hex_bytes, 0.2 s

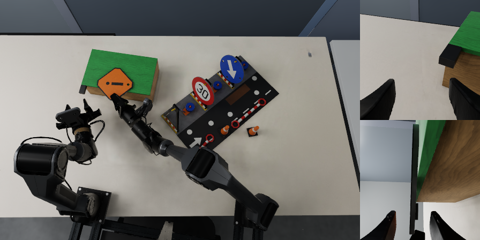R -238 866 362, -66 0 75, 0 100 -1, 35. L -387 878 335, -34 31 89, 93 0 36, 60. Camera 970, 1 95 30, 100 -1 0

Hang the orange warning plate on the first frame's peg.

7FB802802800800800FFF7FE7FA800800800800CE5
